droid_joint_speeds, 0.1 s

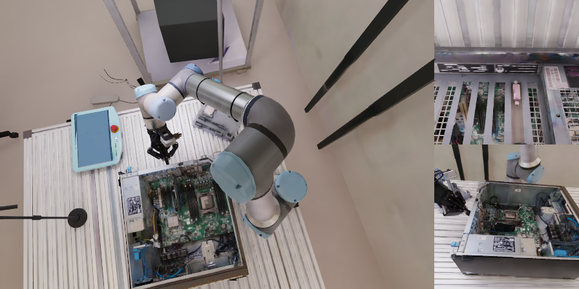R joints 33 -69 97 -80 -66 -154, 432 -228 144, 4 71 -71, -100 6 0, 0. Camera 296 37 1114, -8 -28 -96, -96 27 0

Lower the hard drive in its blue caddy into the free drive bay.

[-0.04, -0.03, -0.11, 0.13, 0.00, 0.00, 0.55]
